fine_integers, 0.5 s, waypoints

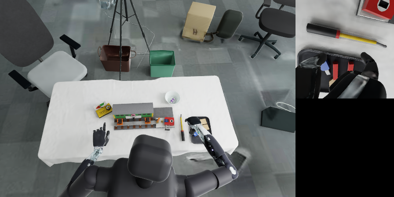R 378 -282 66, 11 0 -99, 94 33 10, 68, tips 18 -2 125, 22 92 147, 6 39 86, -11 34 83, -29 33 81. L 296 264 161, 83 13 -55, 52 20 83, 55, tips -35 -3 127, -37 80 145, -11 34 85, 6 36 82, 22 39 80. Camera -10 -12 1197, 46 2 -89, 7 -100 2
37836,-28237,6576,17686,24856,955,6846,1785,-152,12520,2173,9229,14682,583,3852,8638,-1131,3437,8278,-2855,3259,8075,29594,26365,16148,13900,18343,8974,5522,-3536,-296,12726,-3657,7998,14466,-1147,3433,8459,612,3615,8248,2200,3851,7957

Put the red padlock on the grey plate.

41258,-22982,7253,22903,25708,6850,7674,1782,-78,12538,2169,9151,14694,583,3852,8638,-1131,3437,8278,-2854,3259,8075,29598,26359,16146,13913,18329,8975,5987,-3551,-213,12739,-3644,7953,14470,-1147,3434,8459,608,3618,8234,2200,3851,7957
